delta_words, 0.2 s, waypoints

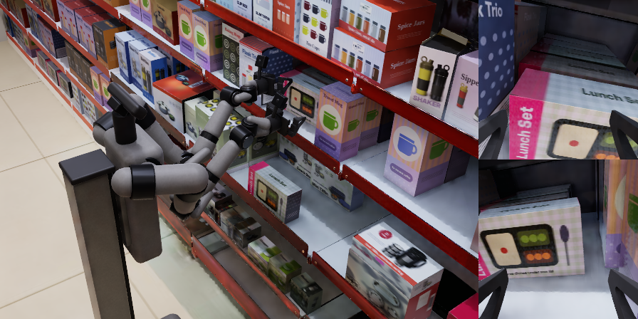R 190 963 1694, 73 0 68, 67 15 -73, 89. L 154 916 1863, 75 5 65, 65 -17 -74, 89. Base. Camera 1072, 0 56 83, 100 0 0

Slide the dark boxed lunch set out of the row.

R right 14 up 9 away 14 tipaway 3 cw 1 tipleft 3 open 1 L left 10 down 5 away 3 tipnear 3 ccw 1 tipright 3 open 1
